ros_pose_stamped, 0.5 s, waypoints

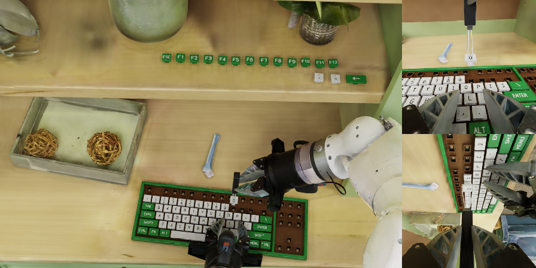R 551 -109 141, 10 72 -69, -99 12 -1, 15. L 507 -99 32, 89 -17 -42, -18 -98 0, 31. Camera 9 -17 1196, 53 -1 -85, 0 -100 2
right_pose: {position: {x: 0.5509, y: -0.1088, z: 0.1409}, orientation: {x: -0.610, y: 0.686, z: 0.258, w: 0.300}}
right_gripper: {position: 0.0146}
left_pose: {position: {x: 0.5066, y: -0.0985, z: 0.0321}, orientation: {x: 0.838, y: -0.077, z: 0.538, w: 0.049}}
left_gripper: {position: 0.0307}

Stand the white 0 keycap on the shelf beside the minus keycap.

right_pose: {position: {x: 0.5499, y: -0.1106, z: 0.1449}, orientation: {x: -0.608, y: 0.689, z: 0.259, w: 0.299}}
right_gripper: {position: 0.0000}
left_pose: {position: {x: 0.5404, y: -0.1058, z: 0.0654}, orientation: {x: 0.764, y: -0.040, z: 0.643, w: 0.038}}
left_gripper: {position: 0.0320}
